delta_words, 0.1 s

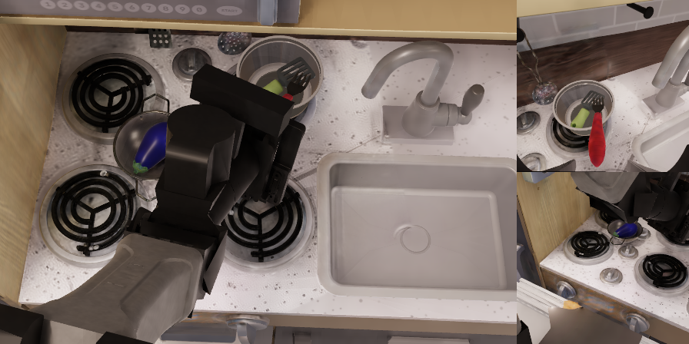R 4 703 346, 41 44 79, 89 -1 -46, 58. Camera 798, 0 91 41, 100 0 0

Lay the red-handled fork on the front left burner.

R right 7 up 1 away 25 tipaway 2 ccw 1 tipright 1 open 1
